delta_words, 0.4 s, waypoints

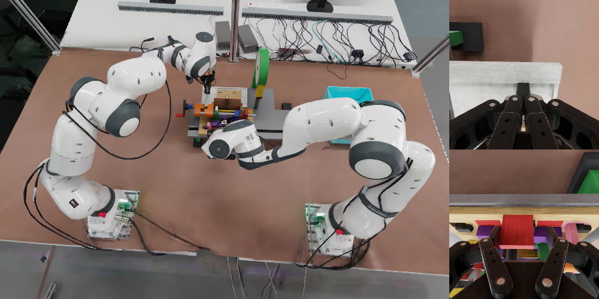R 3 940 518, 5 77 63, -100 2 5, 64. L -81 968 767, -2 100 4, 1 -4 100, 1. Camera 1113, 1 91 41, 100 -1 0

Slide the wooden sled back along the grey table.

R left 18 down 3 tipnear 1 ccw 1 tipleft 1 close 1 L left 20 down 3 near 13 tipnear 2 cw 1 tipleft 1 close 1
